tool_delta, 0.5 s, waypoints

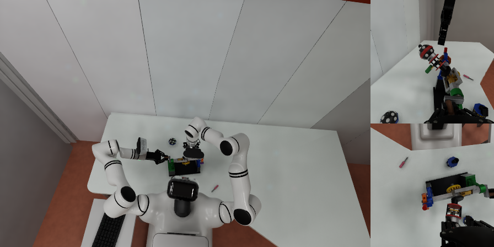R 61 1164 524, 1 99 15, -100 -1 9, 37. L -84 1270 507, 87 49 10, 11 0 -99, 12. Camera 1423, 2 86 51, 100 -3 0

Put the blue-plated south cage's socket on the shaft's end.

R552505502494504458499 L477515511501500500488
